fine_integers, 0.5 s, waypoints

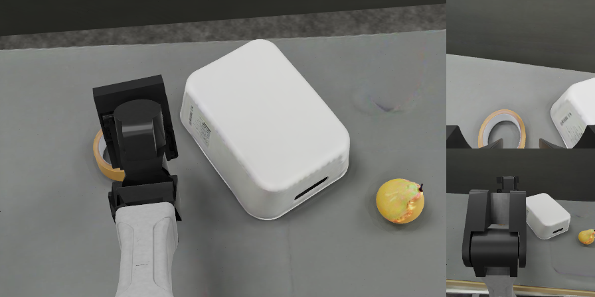R 455 -161 120, 84 -21 -50, -25 -97 -1, 46. Camera -12 -54 968, 41 -22 -89, -48 -88 0
45549,-16071,12019,25982,-3330,15034,4623

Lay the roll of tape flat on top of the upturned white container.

49963,-17813,4321,26195,-3331,14781,4798
